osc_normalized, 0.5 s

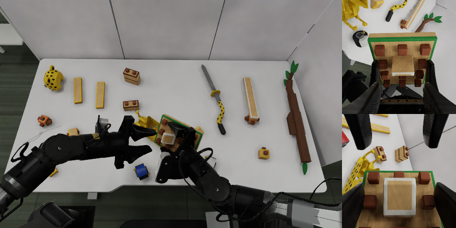R 214 -1 261, 73 52 -44, 62 -25 74, 77. L 195 52 292, 29 -81 -51, 62 -24 74, 46. Camera 4 -2 856, 43 -1 -90, 2 -100 2

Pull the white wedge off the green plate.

[-0.002, -0.001, -0.006, -0.003, 0.005, 0.002, 0.27, 0.039, -0.126, -0.070, 0.000, 0.019, 0.001, 0.08]
